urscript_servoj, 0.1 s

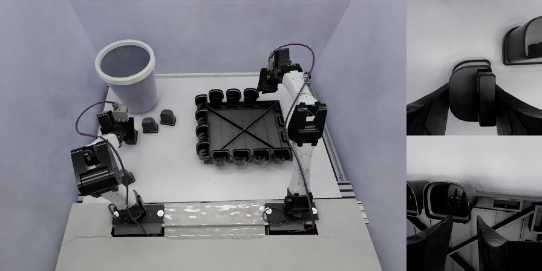R joints 2 134 125 -47 -14 10, 555 -242 119, 52 24 -82, 2 -96 -28, 30. L joints 18 91 41 6 15 15, 367 395 55, 74 -2 -68, -3 -100 0, 49. Camera -169 45 960, 49 0 -87, -2 -100 -1
servoj([0.0303, 2.3371, 2.1765, -0.8271, -0.2483, 0.1709]) # right
rq_move(167) # right
servoj([0.3184, 1.5876, 0.7147, 0.0996, 0.2571, 0.2535]) # left
rq_move(111) # left

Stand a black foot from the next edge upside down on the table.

servoj([0.0303, 2.3371, 2.1756, -0.8271, -0.2483, 0.1709]) # right
rq_move(166) # right
servoj([0.3193, 1.6048, 0.7030, 0.1276, 0.2584, 0.2511]) # left
rq_move(220) # left
